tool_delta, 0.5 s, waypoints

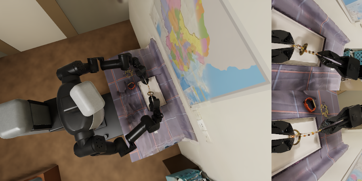R 142 1207 214, -9 65 76, 99 1 11, 6. L 99 1202 335, 45 64 -62, -81 0 -59, 6. Camera 1309, 0 98 22, 100 0 0

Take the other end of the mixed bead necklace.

R498497519499495500494 L477498499500495500494
